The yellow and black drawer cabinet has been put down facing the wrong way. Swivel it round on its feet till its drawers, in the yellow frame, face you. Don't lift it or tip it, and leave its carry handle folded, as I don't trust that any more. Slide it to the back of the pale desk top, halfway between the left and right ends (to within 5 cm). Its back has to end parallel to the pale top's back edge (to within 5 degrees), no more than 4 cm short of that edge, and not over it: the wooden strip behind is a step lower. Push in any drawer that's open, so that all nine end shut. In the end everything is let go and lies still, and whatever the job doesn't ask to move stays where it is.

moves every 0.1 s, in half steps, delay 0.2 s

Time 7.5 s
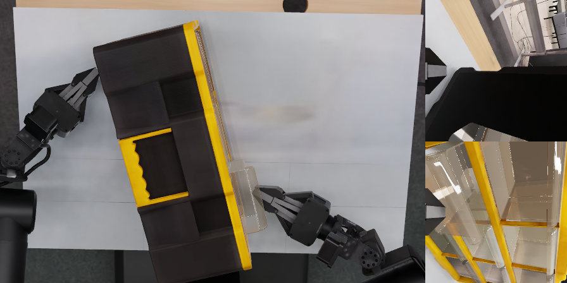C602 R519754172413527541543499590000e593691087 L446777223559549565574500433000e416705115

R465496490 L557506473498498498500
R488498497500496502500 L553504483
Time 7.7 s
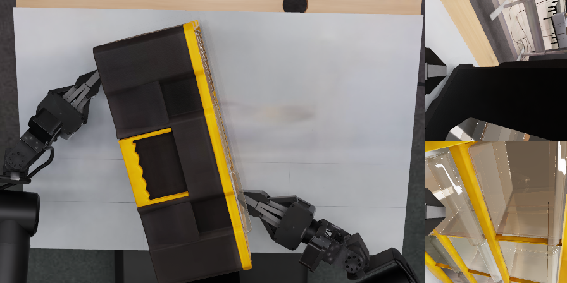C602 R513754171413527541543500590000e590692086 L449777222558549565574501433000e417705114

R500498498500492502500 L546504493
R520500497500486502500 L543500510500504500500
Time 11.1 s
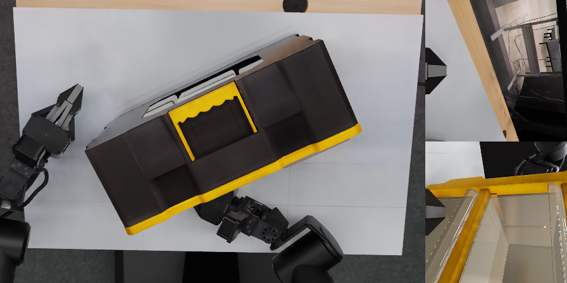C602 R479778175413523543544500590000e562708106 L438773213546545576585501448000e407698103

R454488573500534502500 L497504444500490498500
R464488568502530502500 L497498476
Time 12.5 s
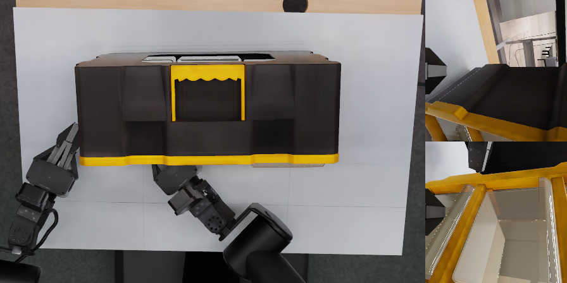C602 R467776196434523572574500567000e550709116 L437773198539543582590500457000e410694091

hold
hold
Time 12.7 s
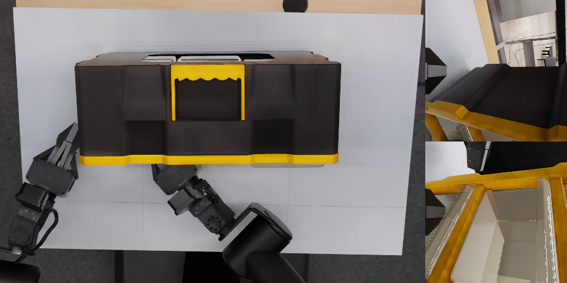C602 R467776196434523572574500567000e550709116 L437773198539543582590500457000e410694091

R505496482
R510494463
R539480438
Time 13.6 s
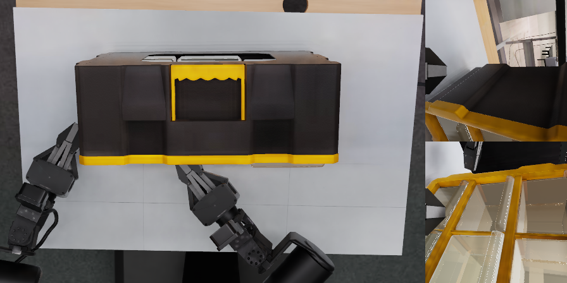C602 R488760186436521574576500565000e577703100 L437773198539543582590500457000e410694090

R612422496502502500500
R610424496
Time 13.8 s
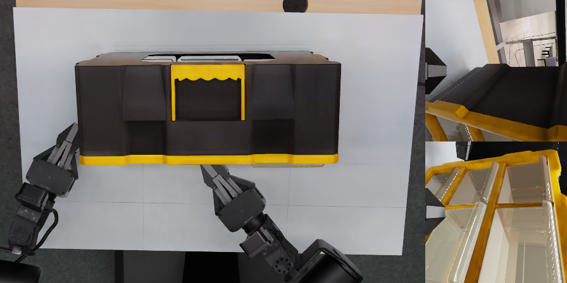C602 R500752187437520575577501564000e588698096 L437773198539543582590500457000e410694090

R610426496502502500500
R595436507502502500500e567430488
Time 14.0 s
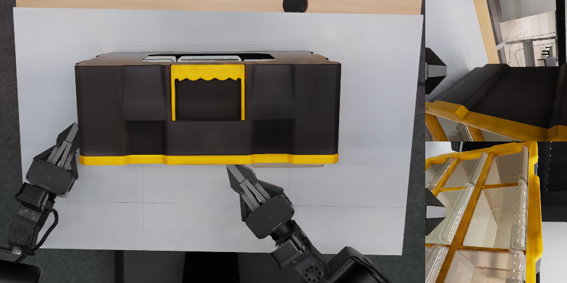C602 R512743187438519576578501563000e598691095 L437773198539543582590500457000e410694090

R579450516500502498500e550442495
R546472536
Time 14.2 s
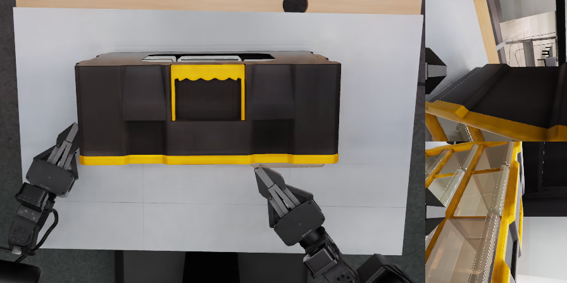C602 R523736188439517577579501562000e607684094 L437773198539543582590500457000e410694090

R519490549
R504498542
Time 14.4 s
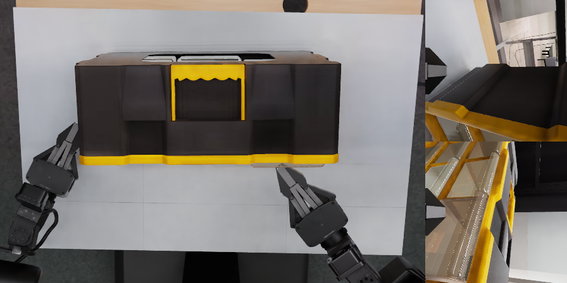C602 R530731191440518578579501561000e611679094 L437773198539543582590500457000e410694090

R502500530
R500506498
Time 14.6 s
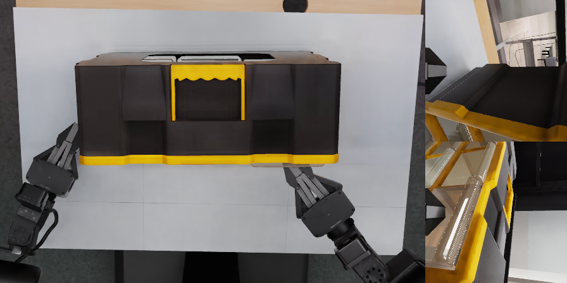C602 R531730195440518578579500561000e611679096 L437773198539543582590500457000e410694090

R501506476
R501530446
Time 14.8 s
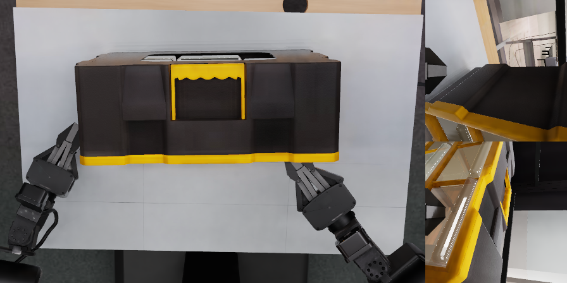C602 R531729197440517578579500561000e611680097 L437773198539543582590500457000e410694090

R500554428496500496500
R499596448488500495500
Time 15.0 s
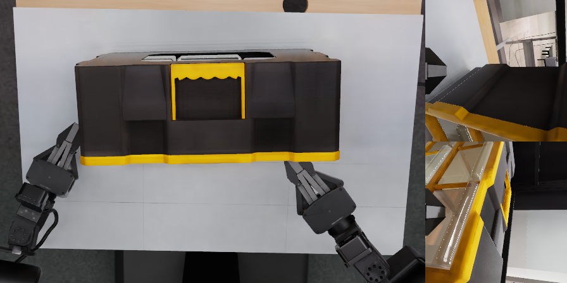C602 R531730195440517578579499561000e611680095 L437773198539543582590500457000e410694090

R499614476486500493500
R501598514492500492500
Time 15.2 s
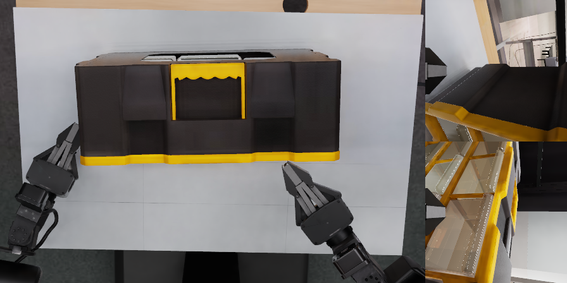C602 R531736189440519578579500561000e609680093 L437773198539543582590500457000e410694090

R498574534494498494500
R499540546 L504502494502504498500
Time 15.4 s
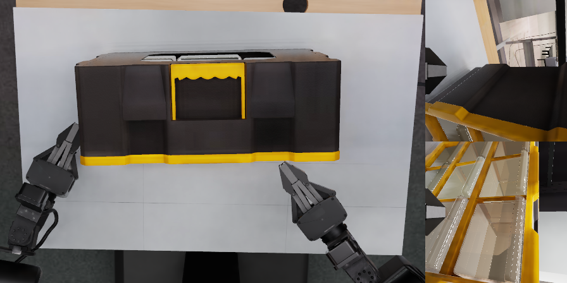C602 R531746188441523577579500561000e606684093 L437773198539543582590500457000e410694090

R499518548e479526517 L507502488504510498500
R498508534e483518511 L514510471506520498500
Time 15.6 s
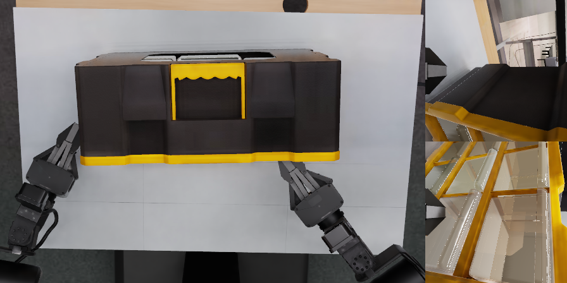C602 R531752192441525577579500561000e603688095 L437773198539542582590500457000e410694091

R501506524 L522512459508530496500
R502506494 L537522446508538494500
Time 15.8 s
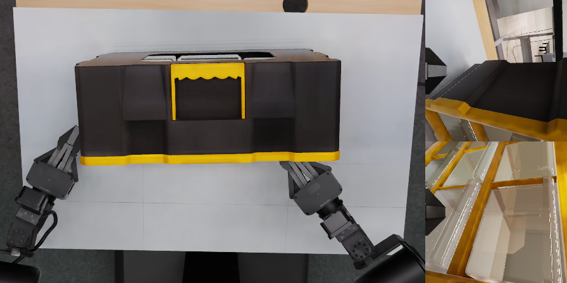C602 R531753196440526576579500562000e601690097 L438773196544540581588500452000e410694091

R502506472 L553522441512542491500
R501532442 L576522464510524493500
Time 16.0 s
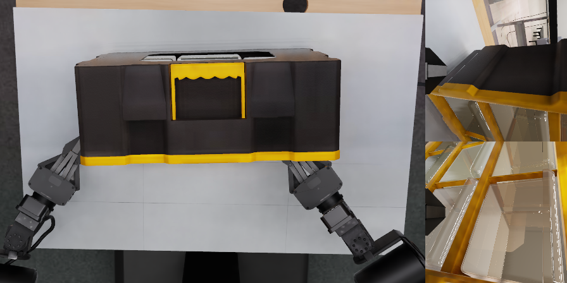C602 R531753198441525576579500561000e600691097 L441774191554536576582500442000e410695093

R500558426 L591520487506504494500
R497602446 L596508505506496492500
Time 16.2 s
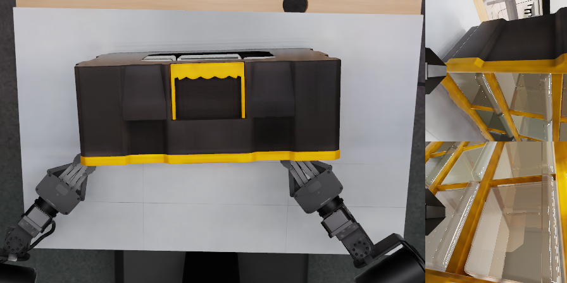C602 R531753195441525577579499561000e600691096 L447776186564532570573500432000e412698096

R497624476 L585508515504492496500
R497604518 L560504535502494498500
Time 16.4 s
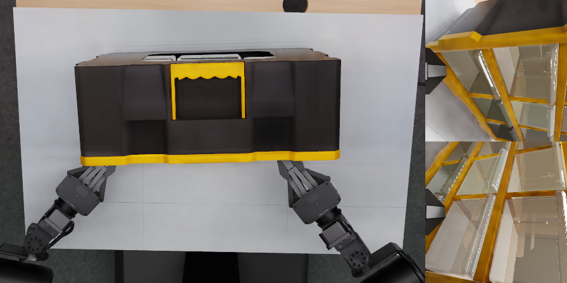C602 R531760189441525577579500561000e597692095 L457778185565529570573500432000e417701097

R498578542 L543502546502496498500
R499538554 L519498549
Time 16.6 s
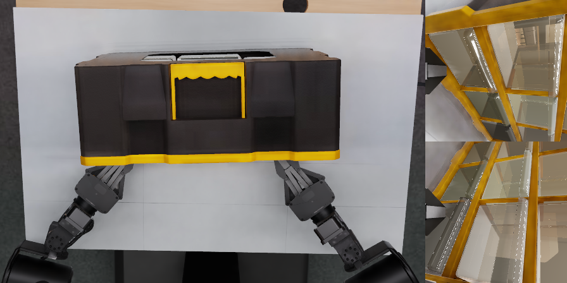C602 R531771187441525576579500561000e590698098 L464779187563527572575500434000e421703098

R499516548 L510500541
R500502542 L502498542
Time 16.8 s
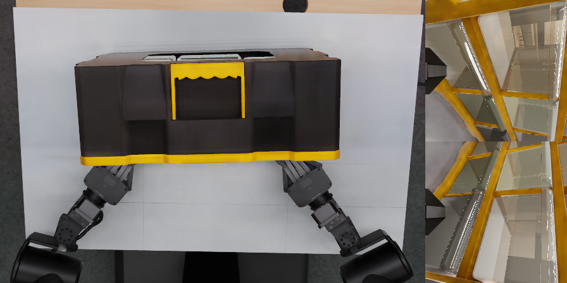C602 R531777192441525576579500561000e585702103 L467778191562526574576500435000e423704100

R502498536 L505494548
R506492542 L507486558e488506535
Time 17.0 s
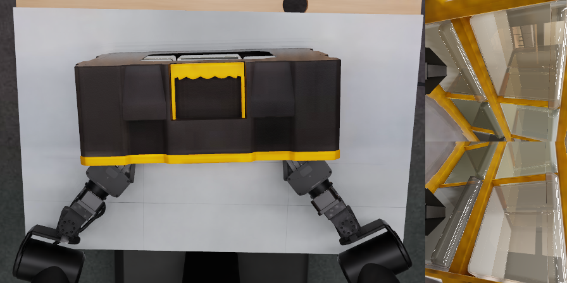C602 R531778197441526576579500561000e584703107 L468779195562527573576501435000e424705102

R507486552 L508480570e486506539
R509486548 L507480562
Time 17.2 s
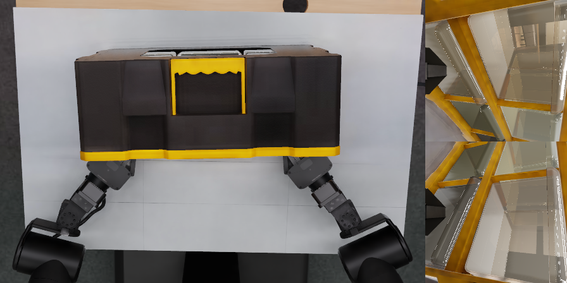C602 R531778200440526576579500562000e584703109 L469779199563527573576500435000e424706105

R506488540 L505482552
R505494526e494504506 L502486536
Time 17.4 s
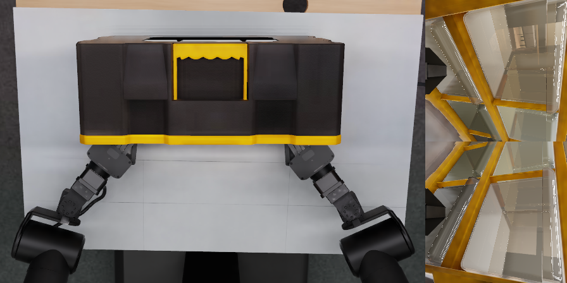C602 R532776205441526576579500562000e585703111 L469777205563527573576500435000e423706108

R505496518e494504502 L502488528
R503498510 L501492516
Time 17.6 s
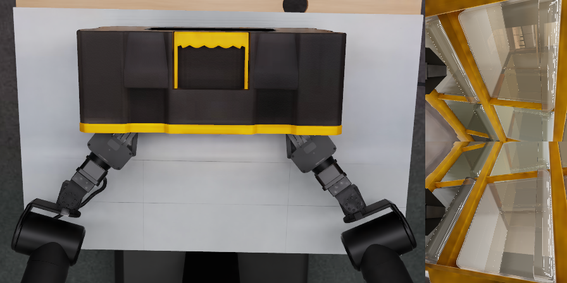C602 R532775208440526576579500562000e585704112 L470776209563527573576500435000e423706110

L501494510
L500494508
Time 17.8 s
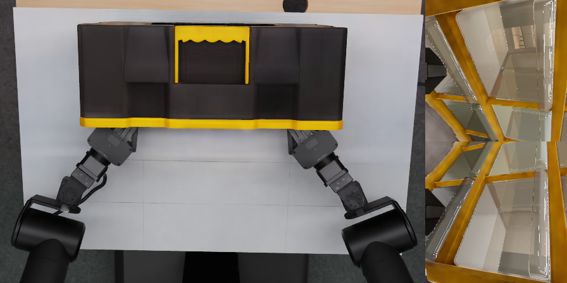C602 R533775210440526576579500562000e584704112 L470776210563527573576500435000e423707111

L500494508
L500494508
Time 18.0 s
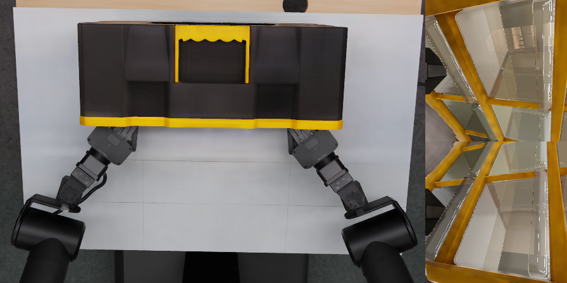C602 R533775210441526576579500562000e584704112 L470776211563527573576500435000e423707111

L498496508
L498496506
L500498504
hold
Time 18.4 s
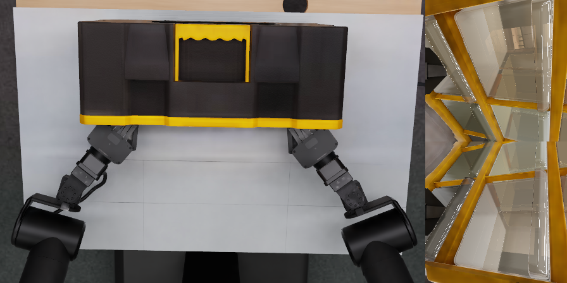C602 R533775210441526576579500562000e584704112 L470776211563527573576500435000e423707111

hold
hold
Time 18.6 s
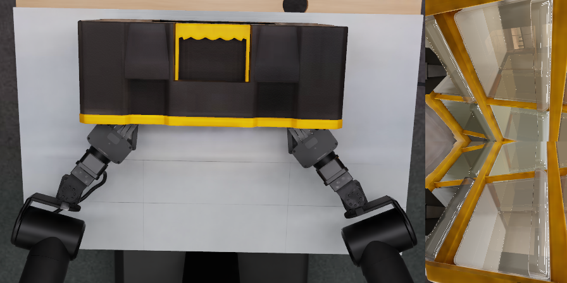C602 R533775210441526576579500562000e584704112 L470775211563527573576500435000e423707111

hold
R507496486498504500500 L493494486498498500500
R513490473 L487488475498496500500
R527480436496508496540 L469480440496490502540
R539472412494514494540 L455472412494486504540
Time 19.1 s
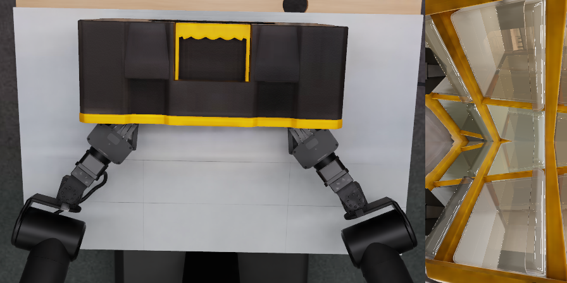C602 R533774209442526577580500560000e585703110 L470774211562526574577500436000e422706109

R539466402494512496540 L453468402492488504540
R535472404492512496540 L455478402490488507540
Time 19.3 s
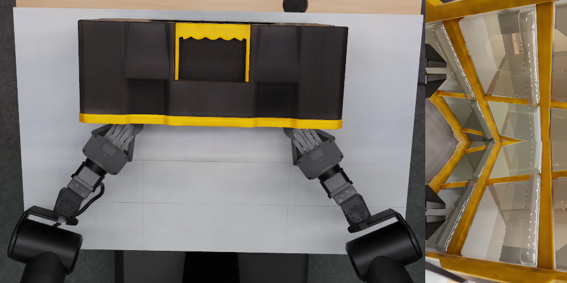C602 R537771204446528579583500556018e589700104 L466771205558527577580500440017e419703102

R524480429494508498540 L468484428492492504540
R513488449496504500540 L481494447494496502540
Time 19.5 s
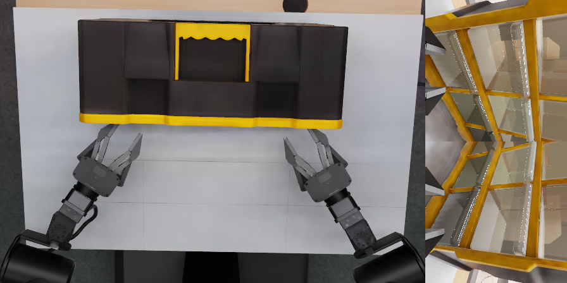C602 R541768195450530581585499552046e594695096 L462767197554529579583500444045e415698093

R507494478498502500539 L489500475496498502539
R501498490498500500526 L495504486498500502526
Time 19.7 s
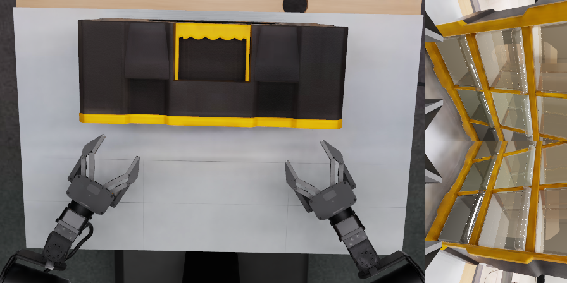C602 R543766189453532582587500550074e596691091 L459765191551531580584500446074e413694087

R500500496500500500513 L498506492498502502513
R500502496 L498506492
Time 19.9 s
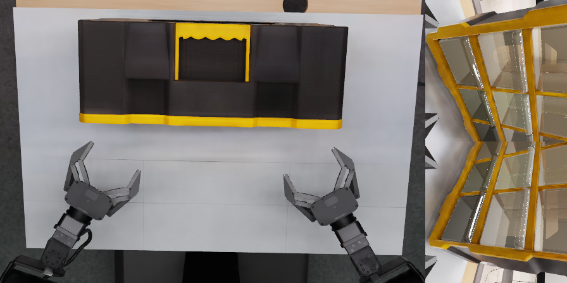C602 R544765187453532582587500549099e597690090 L458765189551532580585499447098e413693086

R500502494 L498506492
R500502496 L498506492
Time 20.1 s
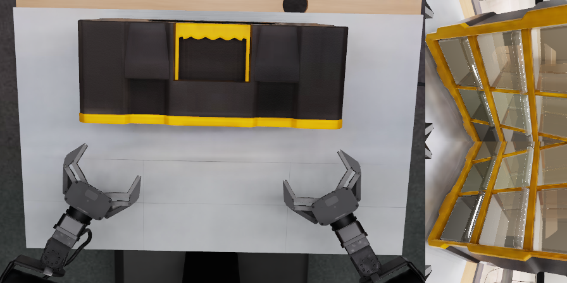C602 R544765187453532582587500549107e597689090 L458765189551532580585500447106e413693086

R500502496 L500504494
L500504496
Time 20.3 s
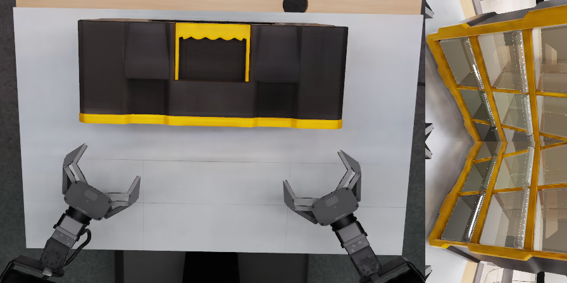C602 R544765187453532582587500549107e597689090 L458765189551532580585500447106e413693086

hold
hold
